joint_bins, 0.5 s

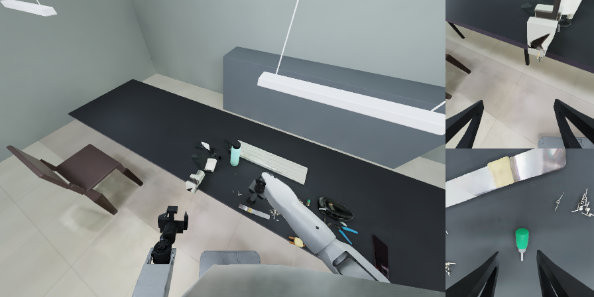R joints -7 -22 34 86 71 21 79, 455 -144 53, -1 0 -100, 63 78 -1, 45. L joints -42 7 5 -115 1 23 0, 328 299 136, 78 7 -63, -1 -99 -13, 89. Torso joints -41. Base. Camera 158 61 916, 60 0 -80, 0 -100 0

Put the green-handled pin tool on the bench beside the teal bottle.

123 131 134 107 134 132 111 131 128 128 128 128 128 128 128 253 128 128 128 128
